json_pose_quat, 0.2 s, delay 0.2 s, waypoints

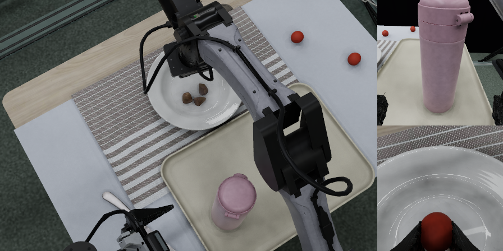R 523 -255 61, 25 -4 -97, -24 -97 -2, 23. L 224 -57 130, 0 -99 -17, -100 -1 2, 93. Camera 116 -6 956, 30 -19 -93, -52 -85 0
{"right": {"position": [0.523, -0.255, 0.061], "rotation": [0.005, 0.985, -0.119, 0.125], "gripper": 0.023}, "left": {"position": [0.224, -0.057, 0.130], "rotation": [0.460, 0.546, -0.534, 0.453], "gripper": 0.093}}

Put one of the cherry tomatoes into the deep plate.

{"right": {"position": [0.524, -0.256, 0.033], "rotation": [0.017, 0.986, -0.125, 0.112], "gripper": 0.022}, "left": {"rotation": [0.455, 0.551, -0.533, 0.454], "gripper": 0.094}}
